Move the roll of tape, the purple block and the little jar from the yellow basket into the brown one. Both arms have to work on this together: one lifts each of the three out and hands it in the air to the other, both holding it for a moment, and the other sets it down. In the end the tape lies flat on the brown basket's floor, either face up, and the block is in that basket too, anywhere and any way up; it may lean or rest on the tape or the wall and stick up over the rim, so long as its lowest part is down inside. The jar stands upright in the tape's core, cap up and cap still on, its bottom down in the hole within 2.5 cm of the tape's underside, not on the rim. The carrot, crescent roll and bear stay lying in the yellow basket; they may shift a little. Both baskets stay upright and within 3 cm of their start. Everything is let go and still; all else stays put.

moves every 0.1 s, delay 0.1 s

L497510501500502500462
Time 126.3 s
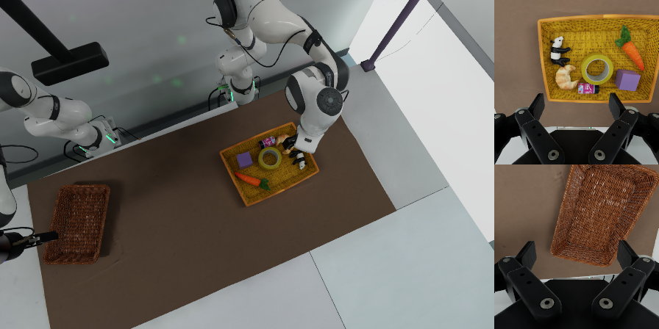C574 R335721256496599514404500474089e307669359 L550730342497600507408501460088e500668445

L494519503499505500462
L490534505498510500464
L486545507497514500480
L480556511496519500500
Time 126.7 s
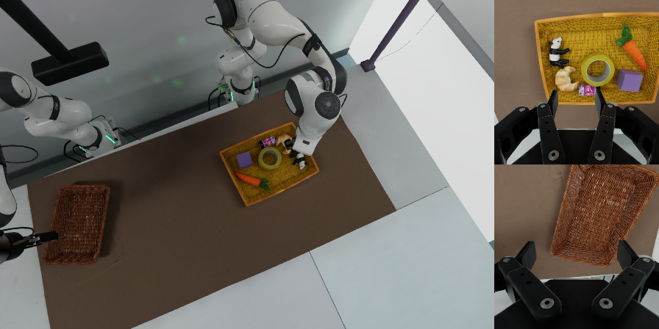C574 R335721256496599514404500474089e307669359 L549735342497600508407500464052e500668446

L475561515495522499500
L474562517494523499500
L475561518493523499500
L480555516494520500500
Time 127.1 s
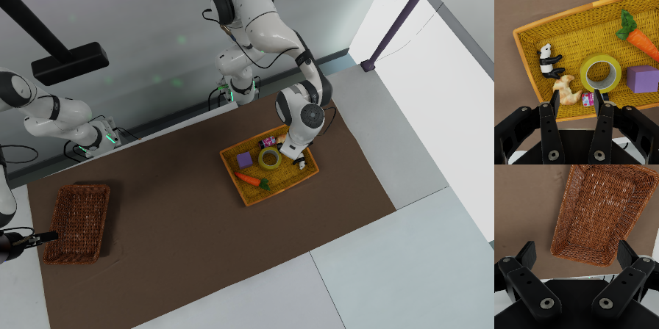C574 R335721256496599514404500474089e307669359 L546752343499600506402500481050e499667448

L484549514494517500500
L488540510495512500500
L490533507496508500500
L491518504497504501500
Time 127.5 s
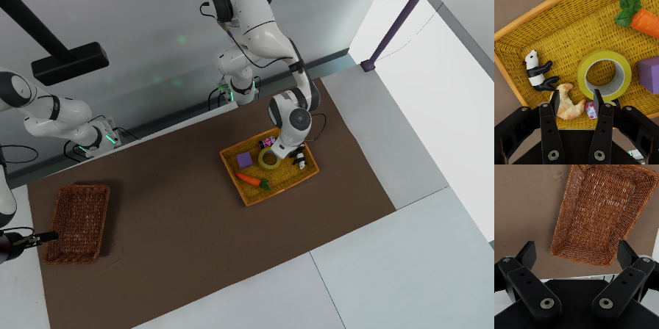C574 R335721256496599514404500474089e307669359 L542771346501600503400501500050e497667450

L493508502497503501500
L494500500497502501500
L495498499497502501500
L495498499497502501500
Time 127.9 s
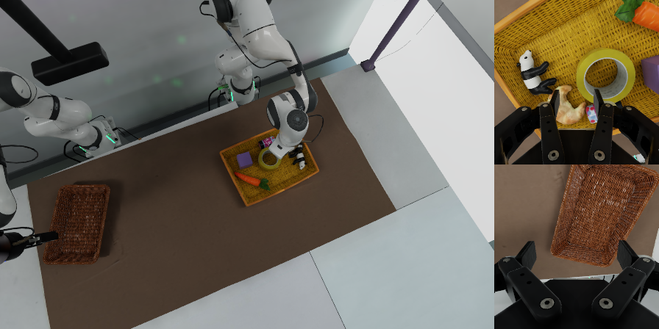C574 R335721256496599514404500474089e307669359 L542774347501600502400501501050e497667450

L494498499497502501500
L495498501
L496498502
L498498503
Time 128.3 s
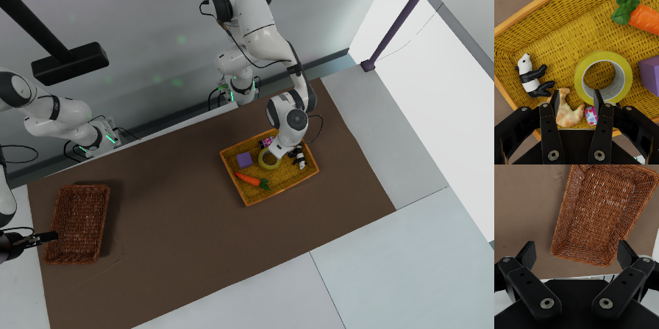C574 R335721256496599514404500474089e307669359 L541774346500600501400500503050e497667450

L499498503
L500499502
hold
hold
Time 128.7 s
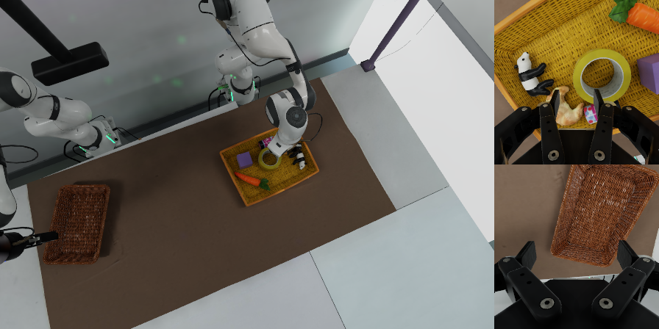C574 R335721256496599514404500474089e307669359 L540774347500600500400500503050e496667452

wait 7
L500510498
L500519498
L500531498
L500539498
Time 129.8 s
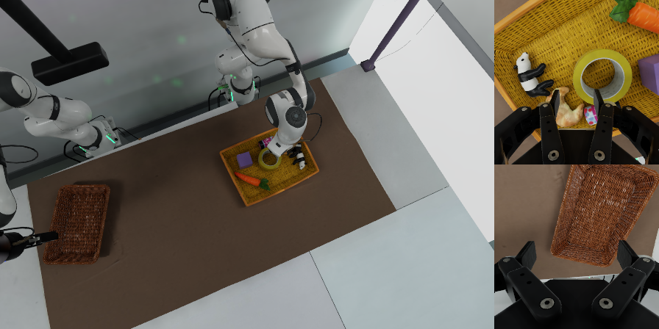C574 R335721256496599514404500474089e307669359 L540776347500600499400500503050e496667451

L500541498
L500539498
L500533498
L501528497
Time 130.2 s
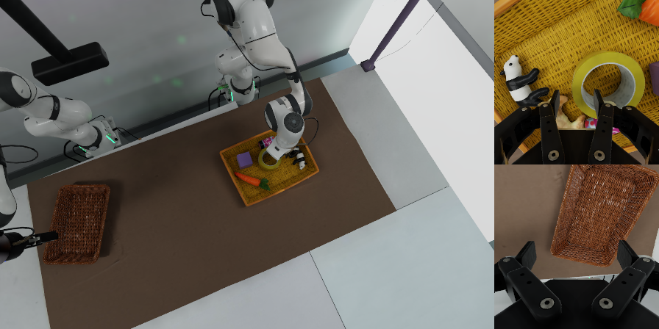C574 R335721256496599514404500474089e307669359 L540787348500600499400500503050e499667447

L501522497
L501517498
L500511498
L500507498
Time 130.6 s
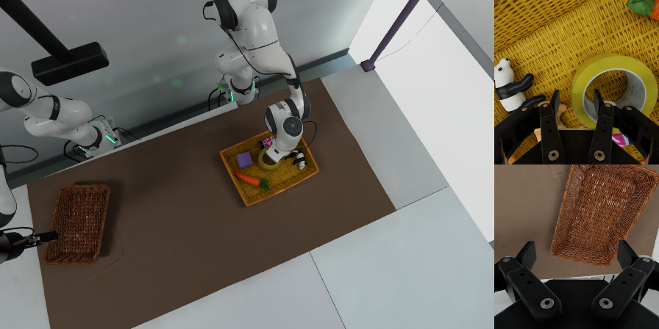C574 R335721256496599514404500474089e307669359 L540793347499600499400499503050e500668444

L500504498
L500503498
L500503498501500499460
L500503498501500499460
